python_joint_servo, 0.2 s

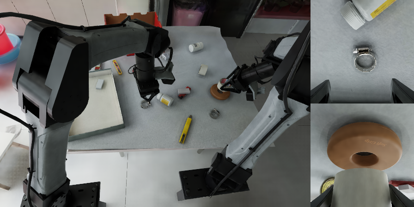R joints -37 114 80 -52 -32 94, 352 -390 61, 37 39 -85, -75 66 -3, 53. L joints -41 121 101 -67 0 39, 321 -43 81, 5 -4 -100, -98 -18 -4, 65. Camera -60 -1 556, 56 -12 -82, -13 -99 6
right.servo_j([-0.652, 1.983, 1.388, -0.912, -0.555, 1.645])
right.gripper.move(0.053)
left.servo_j([-0.707, 2.117, 1.770, -1.167, 0.001, 0.686])
left.gripper.move(0.065)

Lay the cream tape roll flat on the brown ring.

right.servo_j([-0.668, 2.004, 1.346, -0.862, -0.614, 1.681])
right.gripper.move(0.042)
left.servo_j([-0.713, 2.160, 1.724, -1.142, 0.000, 0.696])
